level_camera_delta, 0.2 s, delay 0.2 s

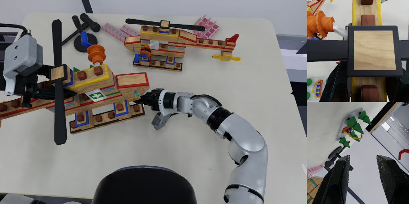R -53 591 288, -89 37 28, -46 -70 -55, 33. L -162 361 201, 79 59 17, 21 1 -98, 31. Camera 700, 0 91 42, 100 0 0

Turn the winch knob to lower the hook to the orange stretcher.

R500500500500500500501 L472521536498470503469
